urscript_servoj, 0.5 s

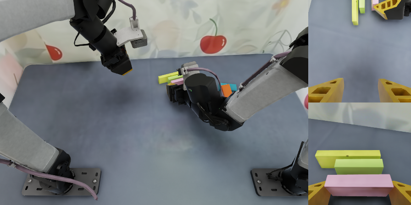R joints 52 110 33 48 31 14, 321 -32 36, 87 28 -41, 31 -95 1, 61. L joints -19 91 75 -57 21 51, 307 144 145, 14 -42 -90, -95 -31 0, 37. Camera -100 59 542, 56 0 -83, 0 -100 0
servoj([0.9126, 1.9134, 0.5821, 0.8402, 0.5485, 0.2472]) # right
rq_move(90) # right
servoj([-0.3245, 1.5937, 1.3008, -0.9953, 0.3743, 0.8824]) # left
rq_move(155) # left

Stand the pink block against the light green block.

servoj([0.8690, 1.9961, 0.6170, 0.9007, 0.4747, 0.2451]) # right
rq_move(108) # right
rq_move(153) # left
